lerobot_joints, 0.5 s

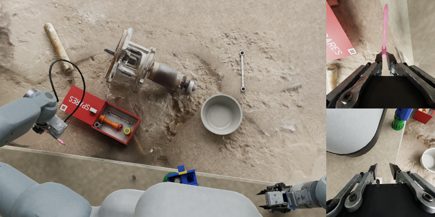R joints -79 7 -13 108 -4 10 -36, 107 -287 247, -16 45 -88, 96 28 -3, 37. L joints 18 -27 73 -74 25 2 45, 261 522 130, -11 24 -96, -85 47 22, 12. Camera 100 44 1551, 21 3 -98, 14 -99 0
{"right_j1.pos": -79.4, "right_j2.pos": 6.5, "right_j3.pos": -13.4, "right_j4.pos": 108.1, "right_j5.pos": -3.5, "right_j6.pos": 9.7, "right_j7.pos": -36.2, "right_grip.pos": 37, "left_j1.pos": 18.2, "left_j2.pos": -26.5, "left_j3.pos": 72.9, "left_j4.pos": -74.4, "left_j5.pos": 24.6, "left_j6.pos": 1.7, "left_j7.pos": 45.1, "left_grip.pos": 11}

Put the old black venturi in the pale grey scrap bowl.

{"right_j1.pos": -72.3, "right_j2.pos": 18.3, "right_j3.pos": -9.9, "right_j4.pos": 115.4, "right_j5.pos": 1.1, "right_j6.pos": 3.7, "right_j7.pos": -50.4, "right_grip.pos": 35, "left_j1.pos": 17.1, "left_j2.pos": -36.3, "left_j3.pos": 66.8, "left_j4.pos": -79.8, "left_j5.pos": 12.7, "left_j6.pos": 21.9, "left_j7.pos": 74.4, "left_grip.pos": 0}
